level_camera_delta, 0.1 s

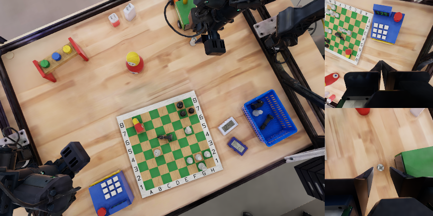R 114 651 313, -42 91 -6, -15 0 99, 37. L -233 561 -103, 26 97 -2, -73 18 -66, 0. Camera 704, 0 99 11, 100 0 0

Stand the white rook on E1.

R497509499500500500501 L500500500500500500500
